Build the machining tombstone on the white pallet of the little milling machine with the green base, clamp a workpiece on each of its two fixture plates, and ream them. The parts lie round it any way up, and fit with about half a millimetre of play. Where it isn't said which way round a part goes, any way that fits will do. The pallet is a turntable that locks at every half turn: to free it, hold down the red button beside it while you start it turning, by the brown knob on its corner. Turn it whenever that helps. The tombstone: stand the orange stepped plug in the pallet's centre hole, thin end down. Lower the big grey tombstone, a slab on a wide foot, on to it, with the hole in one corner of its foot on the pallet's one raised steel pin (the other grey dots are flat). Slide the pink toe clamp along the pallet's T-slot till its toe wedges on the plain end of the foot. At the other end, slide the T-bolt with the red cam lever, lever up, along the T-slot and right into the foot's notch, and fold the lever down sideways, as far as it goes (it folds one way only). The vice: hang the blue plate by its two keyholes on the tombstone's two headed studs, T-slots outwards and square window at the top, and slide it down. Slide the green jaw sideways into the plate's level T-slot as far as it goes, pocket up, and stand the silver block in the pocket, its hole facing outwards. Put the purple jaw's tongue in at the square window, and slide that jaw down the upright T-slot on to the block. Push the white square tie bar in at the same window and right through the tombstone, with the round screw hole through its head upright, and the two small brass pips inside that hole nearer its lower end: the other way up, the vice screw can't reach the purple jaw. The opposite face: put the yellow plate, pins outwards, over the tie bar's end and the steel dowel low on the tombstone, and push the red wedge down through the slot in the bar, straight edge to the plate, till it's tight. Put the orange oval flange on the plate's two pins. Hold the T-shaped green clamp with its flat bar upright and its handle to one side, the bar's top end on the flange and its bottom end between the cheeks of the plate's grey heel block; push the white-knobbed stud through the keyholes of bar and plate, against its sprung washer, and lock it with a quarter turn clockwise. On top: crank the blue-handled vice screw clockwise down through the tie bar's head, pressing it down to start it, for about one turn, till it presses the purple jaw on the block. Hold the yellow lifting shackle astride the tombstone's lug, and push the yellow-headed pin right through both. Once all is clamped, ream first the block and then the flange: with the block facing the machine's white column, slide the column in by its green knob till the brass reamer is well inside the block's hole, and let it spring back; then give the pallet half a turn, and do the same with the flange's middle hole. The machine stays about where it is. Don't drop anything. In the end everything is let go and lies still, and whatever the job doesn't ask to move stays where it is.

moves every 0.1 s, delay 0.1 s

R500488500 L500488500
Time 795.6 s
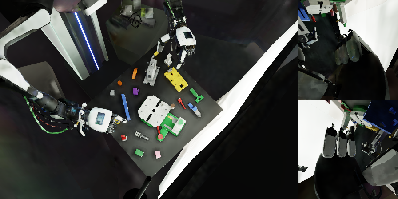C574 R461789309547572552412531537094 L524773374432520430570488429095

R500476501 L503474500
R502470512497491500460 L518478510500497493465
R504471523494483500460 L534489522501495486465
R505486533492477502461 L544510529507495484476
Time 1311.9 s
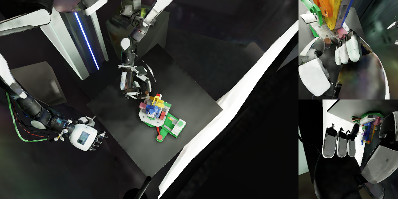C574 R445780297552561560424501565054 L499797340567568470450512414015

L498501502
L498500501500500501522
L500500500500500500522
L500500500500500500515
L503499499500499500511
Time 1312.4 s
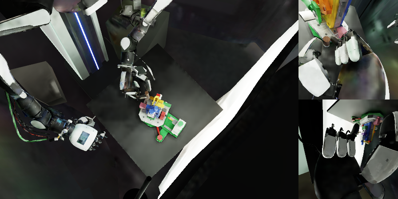C574 R445780297552561560424501565054 L498798341566569470449512415024

L504497498499499500508
L504497498499499499506
L504497498499499499505
L503497498
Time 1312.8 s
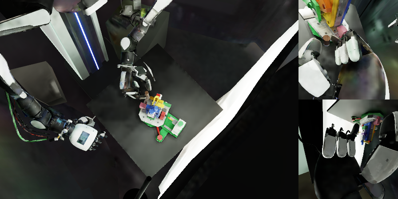C574 R445780297552561560424501565054 L498798341565570471449512415027

L502498499
L502498499
L502499499
hold
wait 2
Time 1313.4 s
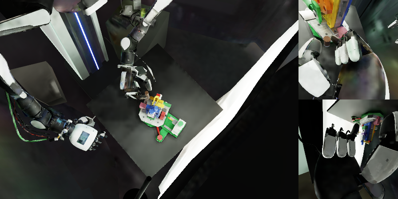C574 R445780297552561560424501565054 L499798341566569471449512415027

hold
L495489502
L489477505
L485470506497496508507
L485469508494492516507
L493478507494488521506
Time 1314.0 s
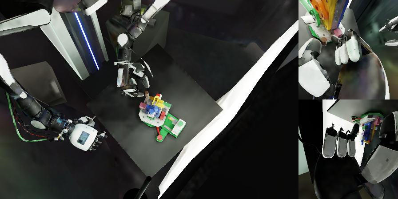C574 R445780297552561560424501565054 L495790342562573472452507412028

L499487505494485523505
L504493504494483523505
L505495504494482523500
L505495503494482523500
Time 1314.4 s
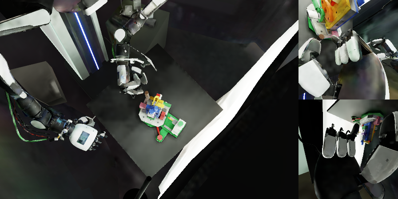C574 R445780297552561560424501565054 L494785344540589477474487404030

L506496503494482523500
L507496503493482523500
L507496504492482522500
L508496504492481522500
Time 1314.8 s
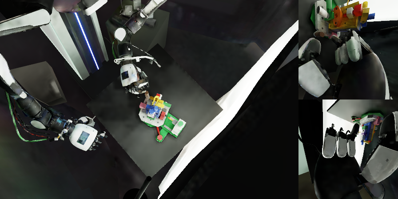C574 R445780297552561560424501565054 L496784345509596475510474404030

L507497504492481522500
L508497504491481521500
L508498504491482521500
L508498504491481521500
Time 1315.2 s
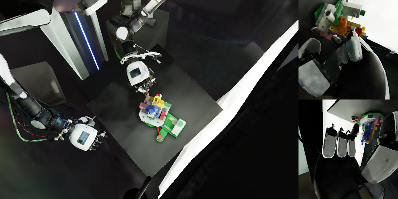C574 R445780297552561560424501565054 L497784346488593464540471413030

L508498504490481521500
L507499504489481520500
L507501504490481520500
L505507501491482518500
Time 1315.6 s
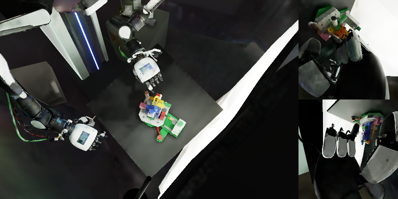C574 R445780297552561560424501565054 L499783347471577443572479434030

L503512499493483517500
L501520494497490510500
L495527490500497503500
L494519492
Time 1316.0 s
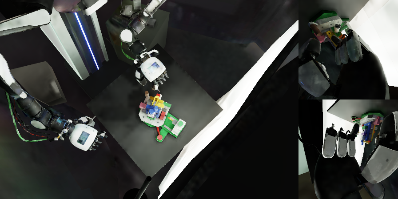C574 R445780297552561560424501565054 L501788345470568434584487448030

L495508496
L497501498
hold
hold
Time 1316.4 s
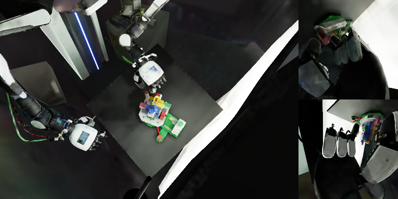C574 R445780297552561560424501565054 L499792344469569435584488447030

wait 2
L500504498
L499508496
L498509495
L496510496
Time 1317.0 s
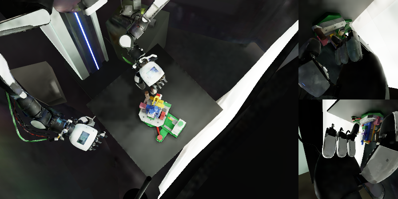C574 R445780297552561560424501565054 L500793343470568434584487448030

L496509496
L497508496
L497508497
L497508497500500501500
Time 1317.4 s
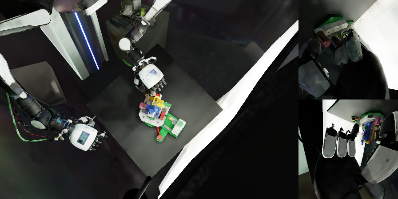C574 R445780297552561560424501565054 L499796341470569434584487448030

L497506498
L498503499501500500468
L498501500501500500468
L498501500500500501481
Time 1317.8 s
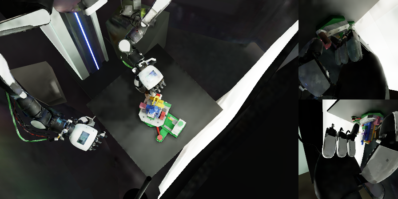C574 R445780297552561560424501565054 L499797341470568434585487448018

L498502500500501501490
L498501501500501500490
L499500500500500500490
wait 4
L502500501500501501490
L505500502501502502490
L510501503502502503490
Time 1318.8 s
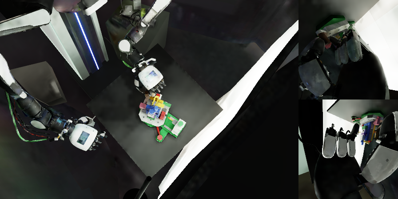C574 R445780297552561560424501565054 L498797341468568434584488447014

L515501505503502504490
L521500506504500505490
L527500506505498506490
L531500504506495507490
